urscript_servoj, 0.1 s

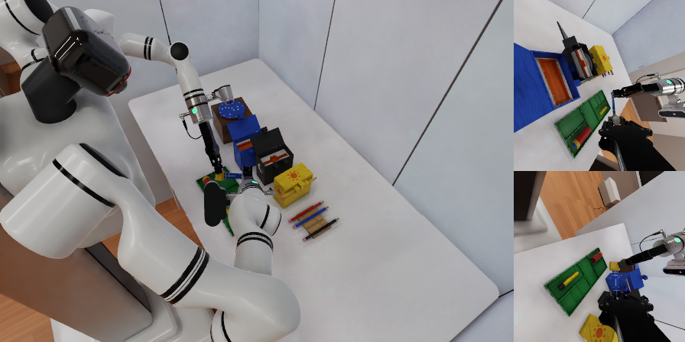R joints 25 82 -142 -98 -106 -22 65, 315 -28 119, 30 70 -65, 38 54 75, 15. L joints -29 -91 123 78 -103 -62 8, 264 33 125, -10 -74 -67, -40 -58 71, 23. Camera 66 -501 847, 31 52 -80, 85 -52 0
servoj([0.4287, 1.4365, -2.4773, -1.7086, -1.8520, -0.3764, 1.1375]) # right
rq_move(196) # right
servoj([-0.5031, -1.5797, 2.1385, 1.3540, -1.7951, -1.0849, 0.1422]) # left
rq_move(164) # left

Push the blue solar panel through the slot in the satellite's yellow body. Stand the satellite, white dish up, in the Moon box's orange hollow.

servoj([0.4064, 1.4548, -2.4658, -1.7301, -1.9299, -0.3914, 1.1894]) # right
rq_move(255) # right
rq_move(255) # left
